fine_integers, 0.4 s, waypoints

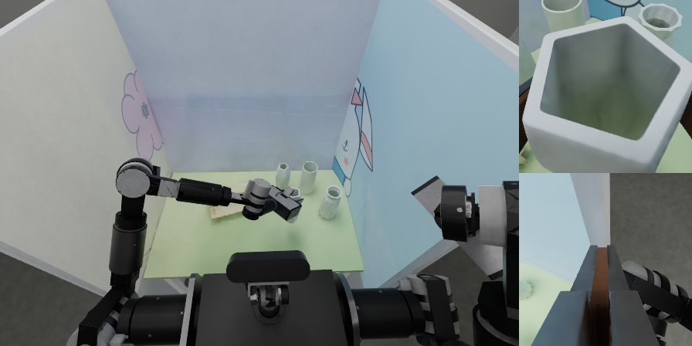R 81 -372 695, 26 -63 -73, -94 -35 -3, 0. L 430 -121 298, 58 -56 -59, -70 -72 0, 62. Camera -114 5 1130, 63 1 -78, -2 -100 -3
8112,-37242,69517,21276,-14934,8710,0,43037,-12078,29844,23498,-9520,11859,6154

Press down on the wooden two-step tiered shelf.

8130,-37236,69526,21285,-14913,8709,0,47594,-1227,27230,25966,-6088,12463,5570
